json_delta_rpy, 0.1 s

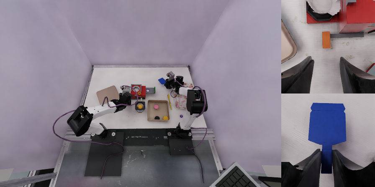R 462 -244 72, 75 43 -51, 49 -87 -1, 16. L 281 132 78, 76 -4 -65, -5 -100 0, 46. Camera -164 14 945, 51 -1 -86, 0 -100 1

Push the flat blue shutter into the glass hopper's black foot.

{"right": {"grip": 0.00}, "left": {"position": {"x": -3.1, "y": -1.8, "z": 1.6}, "rotation": {"roll": -0.6, "pitch": -0.7, "yaw": -4.1}, "grip": 0.62}}
